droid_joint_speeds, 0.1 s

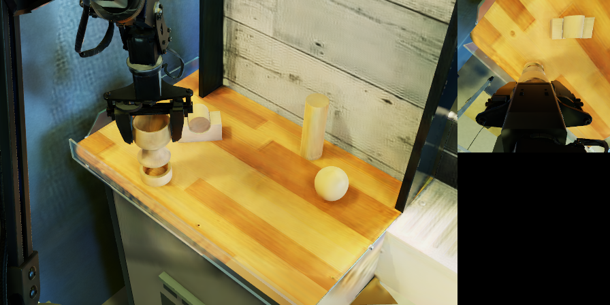R joints 35 22 15 2 51 -14, 277 197 79, 0 1 -100, 74 -67 -1, 48. Camera -54 -248 547, 53 51 -68, 69 -72 0

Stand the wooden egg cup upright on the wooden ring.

[0.00, 0.01, 0.10, -0.01, -0.29, 0.00, 0.93]
